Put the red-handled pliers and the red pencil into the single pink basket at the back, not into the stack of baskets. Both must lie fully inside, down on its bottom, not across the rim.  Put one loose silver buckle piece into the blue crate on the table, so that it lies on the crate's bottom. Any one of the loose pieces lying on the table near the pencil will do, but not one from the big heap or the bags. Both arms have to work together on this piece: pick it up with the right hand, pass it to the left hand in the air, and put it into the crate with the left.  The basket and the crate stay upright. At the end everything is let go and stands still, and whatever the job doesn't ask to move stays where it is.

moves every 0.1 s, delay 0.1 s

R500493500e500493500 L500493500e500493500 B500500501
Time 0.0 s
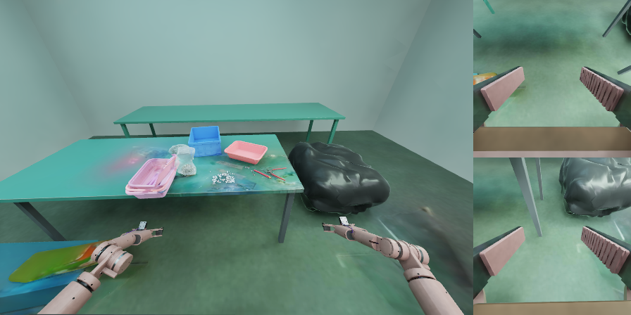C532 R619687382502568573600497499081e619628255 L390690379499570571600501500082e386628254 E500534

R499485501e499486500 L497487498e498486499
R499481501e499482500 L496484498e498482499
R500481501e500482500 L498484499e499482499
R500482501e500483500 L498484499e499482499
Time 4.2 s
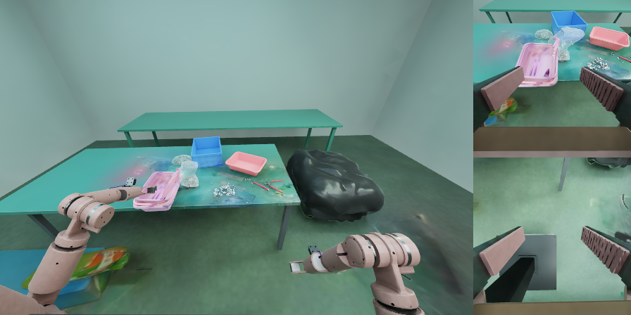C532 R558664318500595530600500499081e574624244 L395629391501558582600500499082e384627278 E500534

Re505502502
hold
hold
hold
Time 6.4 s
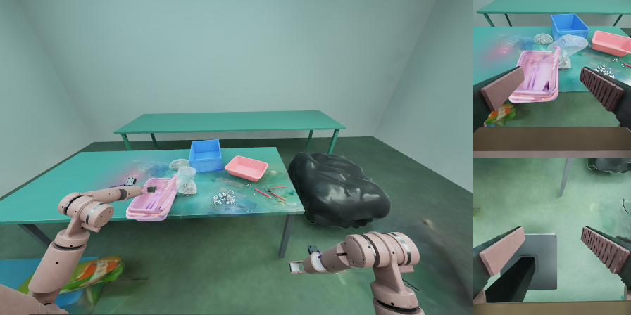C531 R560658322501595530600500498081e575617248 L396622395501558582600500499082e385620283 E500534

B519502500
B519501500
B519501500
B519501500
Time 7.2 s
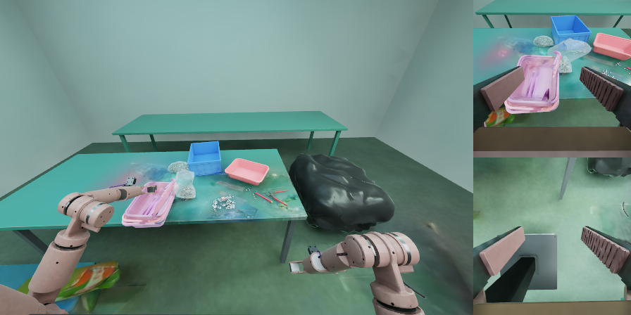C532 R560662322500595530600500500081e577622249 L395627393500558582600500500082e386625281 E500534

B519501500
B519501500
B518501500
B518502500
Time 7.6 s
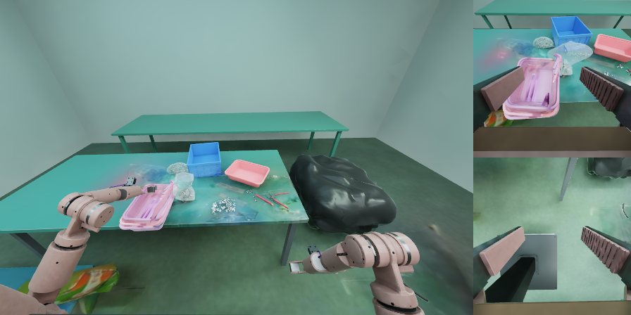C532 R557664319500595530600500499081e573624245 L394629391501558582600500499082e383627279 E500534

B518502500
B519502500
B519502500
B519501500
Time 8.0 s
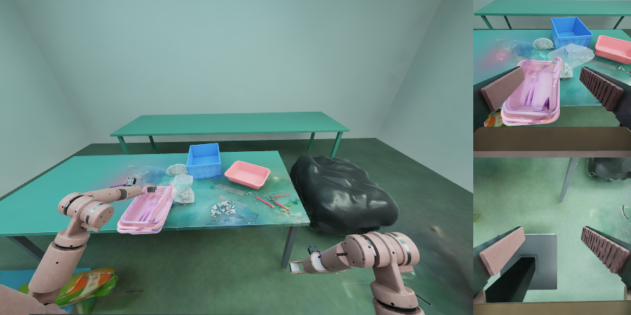C532 R559664321500595530600500499081e575624248 L395629393500558582600500500082e385627281 E500534

B519501500
B519501500
B519502500
B519502500
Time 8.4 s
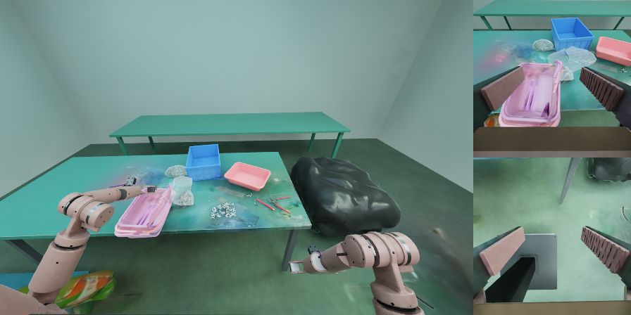C531 R558664320500595530600500499081e574623247 L394628392500558582600500500082e384626280 E500534

B519502500
B519502500
B519501500
B519501500
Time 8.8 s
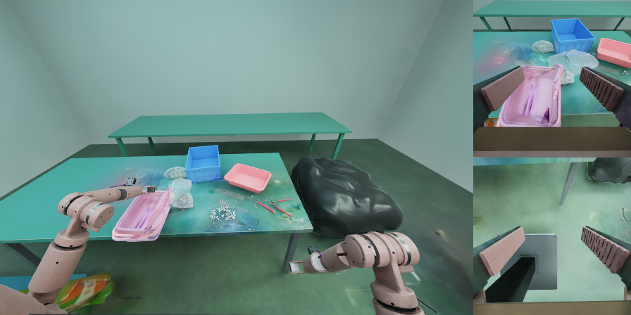C532 R562661318500595530600500499081e578621244 L398626389500558582600500500082e388624277 E500534

B518501500
B518502500
B518502500
B519502500
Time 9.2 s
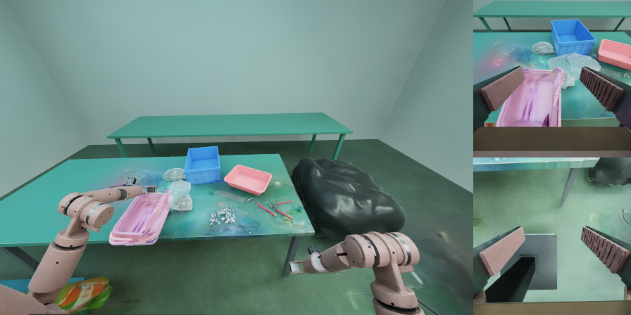C532 R559663320500595530600500499081e575622247 L395627392501558582600500499082e384625280 E500534

B519502500
B519501500
B519501500
B519501500
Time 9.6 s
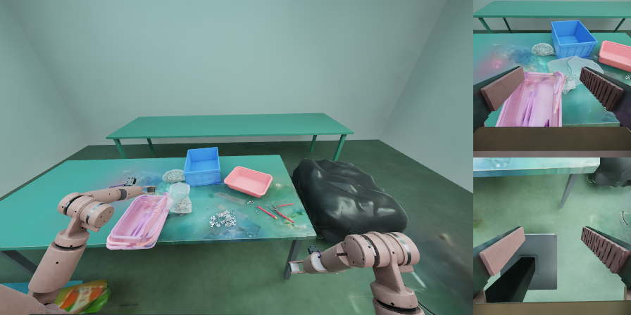C532 R557661320500595530600500500081e574621247 L393626392500558582600500500082e383624279 E500534

B519502500
B519502500
B519502500
B519502500
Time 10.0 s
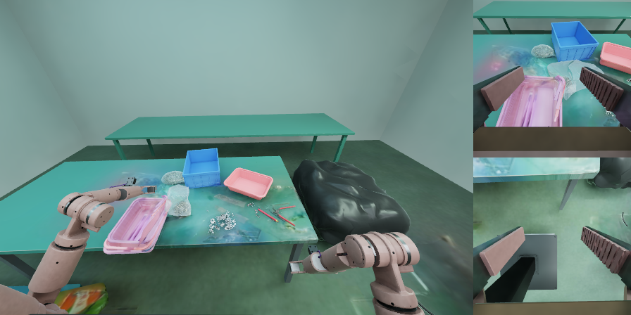C531 R555665321501595530600500498081e570625247 L393630396502558582600500498082e380628284 E500534

B519501500
B519501500
B518501500
B518502500
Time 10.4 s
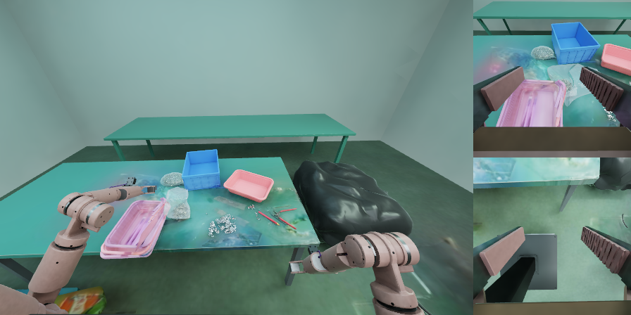C532 R561665320500595530600500499081e576624246 L397629393501558582600500499082e386627281 E500534

B518502500
B519502500
B519502500
B519501500
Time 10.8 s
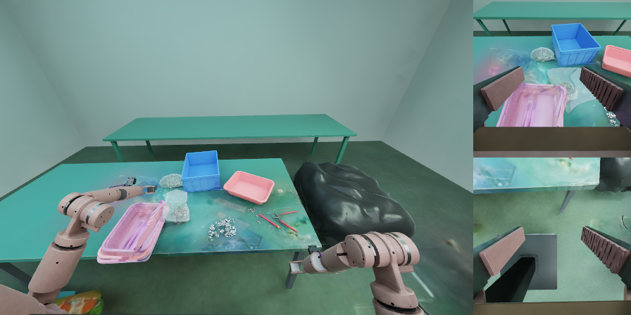C531 R557660319500595530600500499081e574620246 L393624391500558582600500500082e383622279 E500534

B519501500
B519501500
B519502500
B519502500
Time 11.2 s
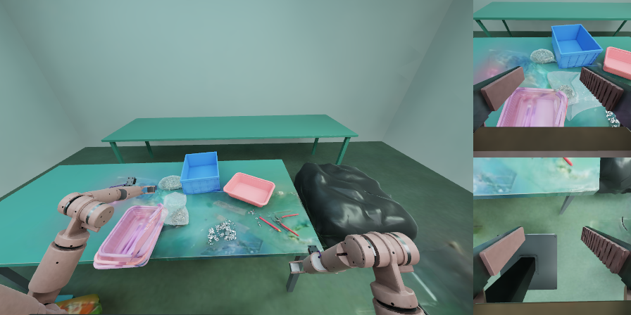C532 R557659319500595530600500499081e572619246 L393624392501558582600500499082e382622280 E500534

B519502500
B519502500
B519501500
B519501500
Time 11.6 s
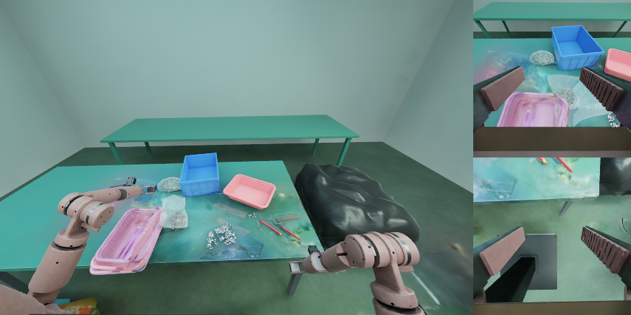C532 R560664323500595530600500499081e576624249 L396629395500558582600500500082e385627283 E500534

B518501500
B518502500
B518502500
B519502500
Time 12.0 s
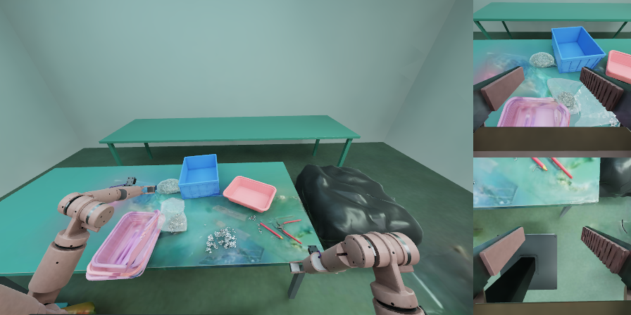C532 R555660315500595530600500499081e571619242 L392624388501558582600500499082e381622276 E500534

B519502500
B519501500
B519501500
B519501500
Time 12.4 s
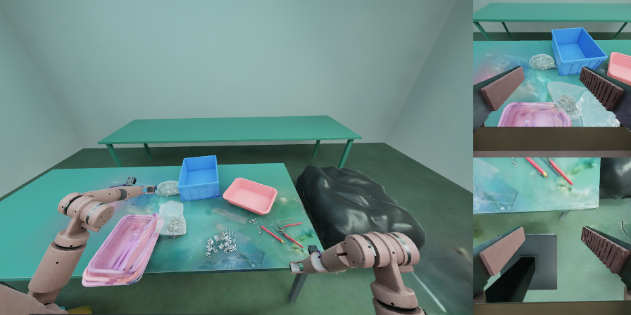C533 R555663317501595530600500498081e571622244 L392627391501558582600500498082e381625279 E500534

B519502500
B519502500
B519502500
B519502500
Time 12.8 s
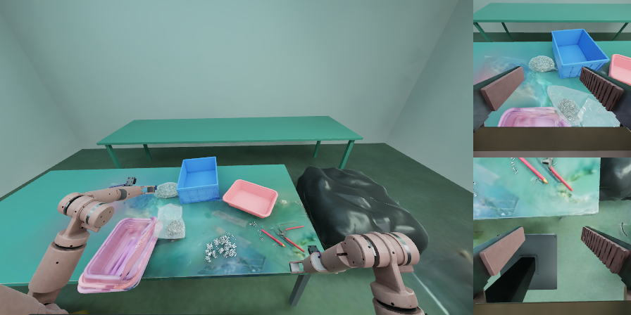C532 R555663319500595530600500500081e572622246 L391627390500558582600500500082e381625278 E500534

B519501500
B518501500
B518501500
B518502500
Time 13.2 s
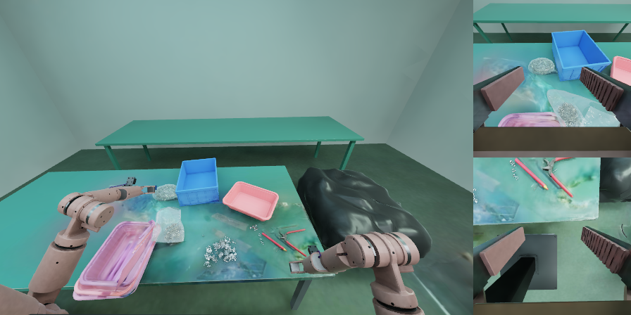C532 R557662319500595530600500498081e572621246 L393626393501558582600500499082e382624281 E500534

B519502500
B519502500
B519502500
B519501500
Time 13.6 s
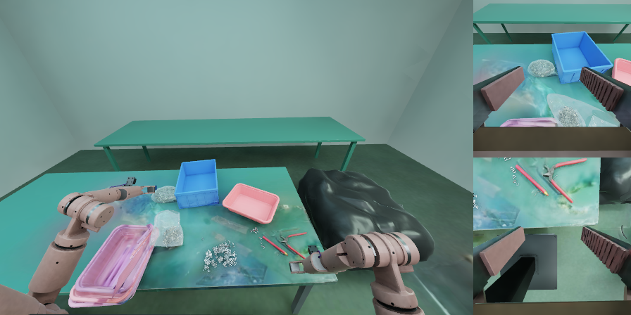C531 R559660323500595530600500499081e576620249 L395625394500558582600500500082e385623282 E500534

B519501500
B519501500
B519502500
B519502500
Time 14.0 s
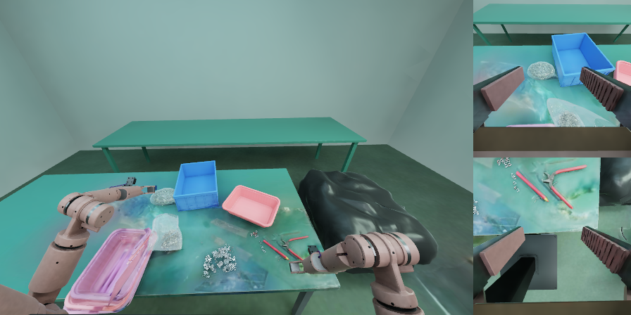C532 R558663321500595530600500499081e574622247 L395627393500558582600500499082e384625281 E500534

B519502500
B519502500
B519501500
B518501500
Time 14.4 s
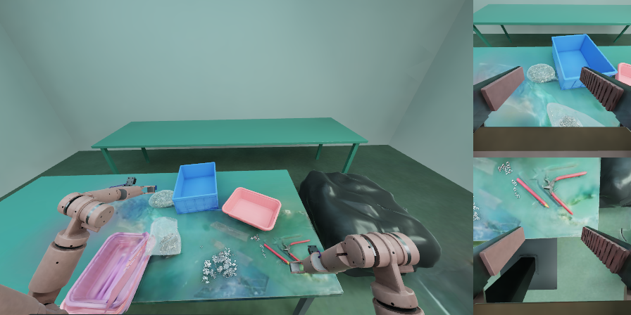C532 R556664320500595530600500499081e572623247 L392628392500558582600500500082e382626280 E500534

B518501500
B518502500
B519502500
B519502500
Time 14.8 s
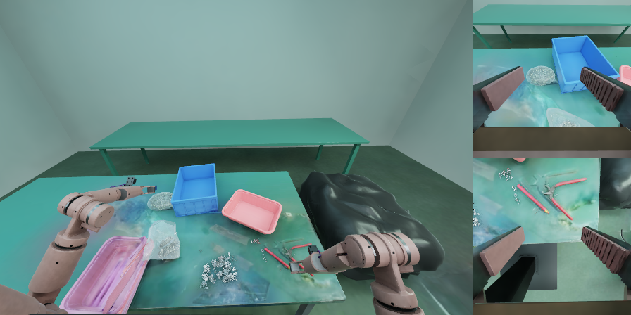C532 R558661320500595530600500499081e574621247 L395625393501558582600500499082e384623281 E500534

B519502500
B519501500
B519501500
B519501500
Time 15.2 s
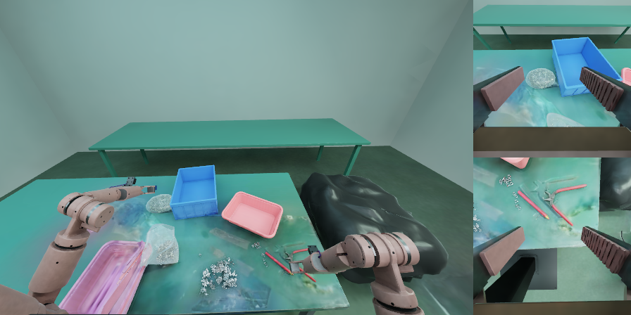C531 R563657323500595530600500499081e579616250 L399621395500558582600500499082e389619283 E500534

B519502500
B519502500
B519502500
B519502500
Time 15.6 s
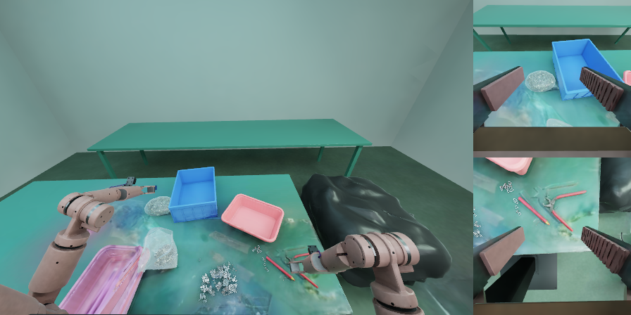C532 R559662319500595530600500499081e575622246 L395626392501558582600500499082e384624280 E500534

B519501500
B519501500
B518501500
B518502500
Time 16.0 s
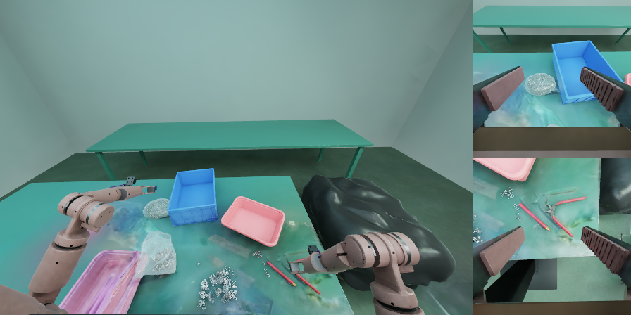C532 R555661322500595530600500499081e571621249 L391626394500558582600500500082e381624282 E500534

B518502500
B519502500
B519502500
B519501500
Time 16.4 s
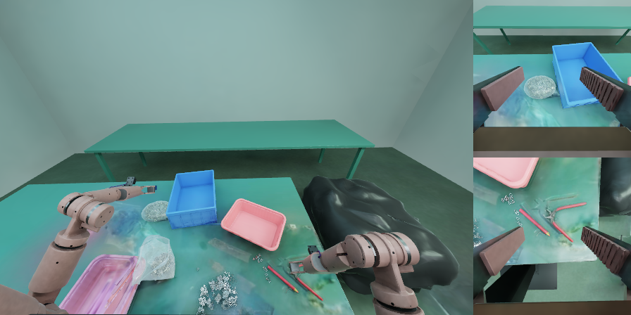C531 R557660318500595530600500499081e572620244 L393624390501558582600500499082e382622278 E500534

B519501500
B519501500
B519502500
B519502500
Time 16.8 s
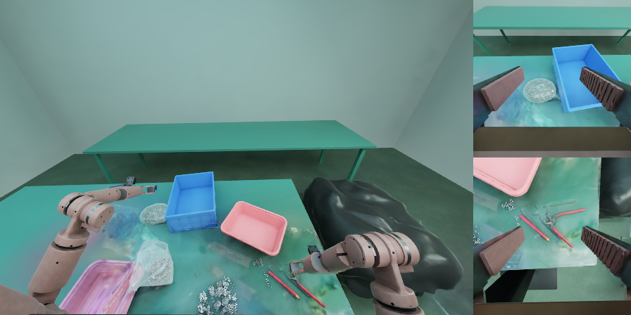C532 R559665319500595530600500500081e576624246 L395629390500558582600500500082e385627278 E500534

B519502500
B519502500
B519501500
B519501500
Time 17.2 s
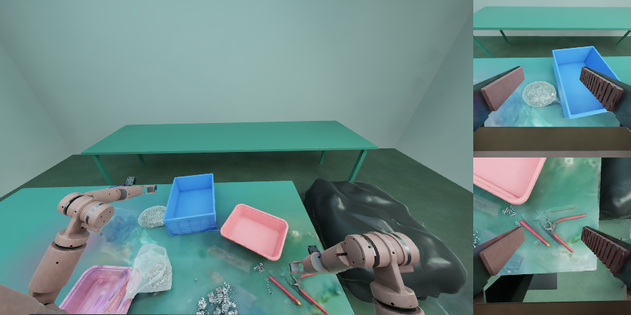C532 R557663321500595530600500501081e575622247 L393627390499558582600500501082e384625278 E500534

B518501500
B518502500
B518502500
B519502500
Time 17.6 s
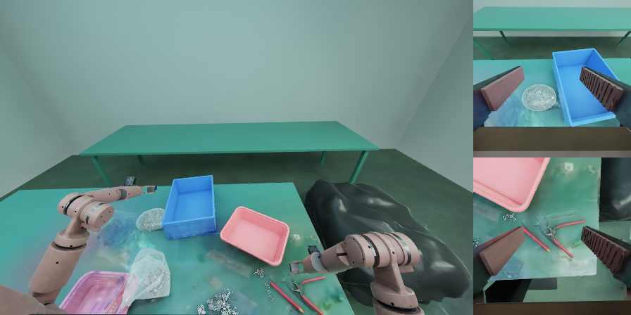C531 R555661321500595530600500500081e572620248 L391625393500558582600500500082e381623280 E500534

B519502500
B519501500
B519501500
B514501500
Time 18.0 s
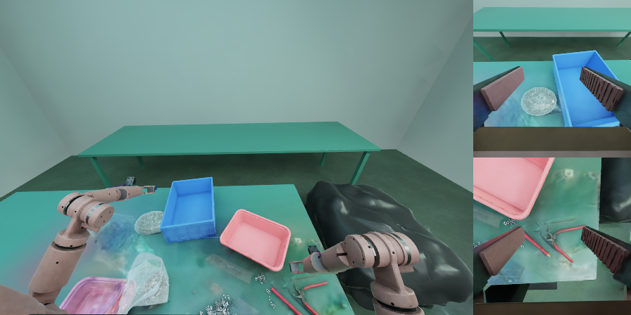C532 R560665317500595530600500501081e577625244 L395630387499558582600500501082e386628274 E500534

B509501500
hold
hold
hold
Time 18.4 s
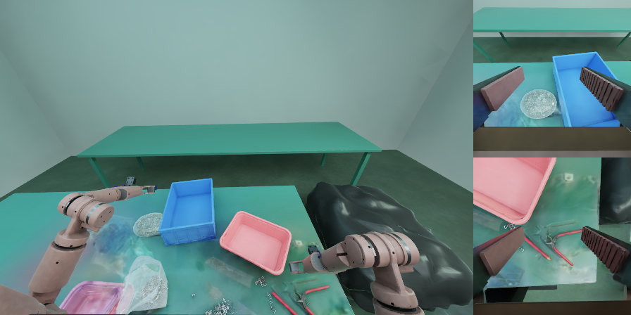C531 R559660318501595530600500498081e575620245 L396625392501558582600500498082e384623280 E500534

hold
R502503500499493499500
R504506500498487498500
R509512500496476497489
R513517499494465496489e539514526
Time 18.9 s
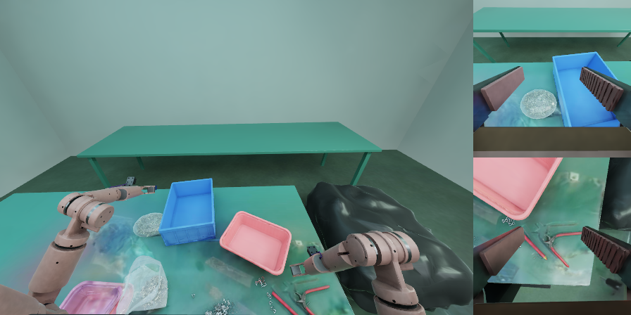C532 R560668319495596526597498524078e583627251 L395630391500558582600500500082e386628279 E500534

R516518499495463496483e547513527
R516519501496461497489
R515520500497461498485
R515520499498461499490
